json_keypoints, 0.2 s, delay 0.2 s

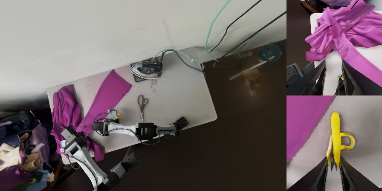R 302 109 19, 9 -9 -99, -57 -82 2, 30. L 325 317 195, 10 31 -95, 94 -35 -1, 40. Camera 228 -102 1236, 9 -7 -99, -59 -80 0
{"right": {"points": [291.9, 119.7, 137.8, 316.8, 129.8, 18.2, 288.1, 88.7, 19.2]}, "left": {"points": [312.8, 279.7, 308.5, 352.9, 306.5, 194.6, 296.6, 327.3, 195.5]}}

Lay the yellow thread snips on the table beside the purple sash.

{"right": {"points": [291.1, 122.4, 135.1, 319.4, 127.6, 16.6, 294.5, 91.9, 17.1]}, "left": {"points": [312.7, 279.7, 308.6, 352.9, 306.5, 194.6, 296.5, 327.3, 195.5]}}
